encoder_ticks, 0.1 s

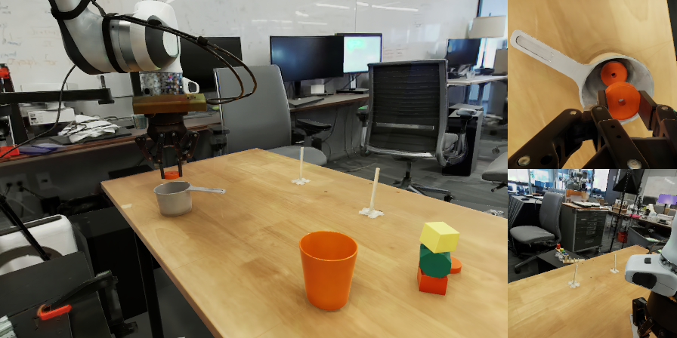R joints 1 19 38 -130 -17 142 -22, 403 343 98, -3 0 -100, -96 28 3, 36. Camera 194 -352 313, 50 81 -30, 84 -54 -5
2059,2265,2484,569,1849,3668,1799,36

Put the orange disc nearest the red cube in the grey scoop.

2078,2269,2469,562,1819,3694,1835,0
